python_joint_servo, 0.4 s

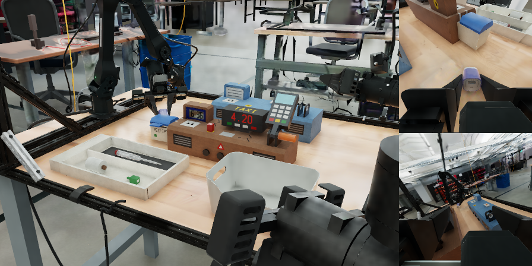R joints -11 1 0 2 7 19, 71 -228 197, 32 95 0, 90 -31 -32, 80. L joints 63 98 33 -46 46 116, 75 275 29, -55 -53 -65, -70 72 0, 30. Camera -844 -372 426, 81 45 -38, 49 -87 -1
right.servo_j([-0.190, 0.026, -0.001, 0.042, 0.115, 0.338])
right.gripper.move(0.080)
left.servo_j([1.097, 1.703, 0.584, -0.794, 0.800, 2.026])
left.gripper.move(0.030)

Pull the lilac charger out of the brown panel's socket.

left.servo_j([1.097, 1.711, 0.577, -0.779, 0.803, 2.027])
left.gripper.move(0.050)
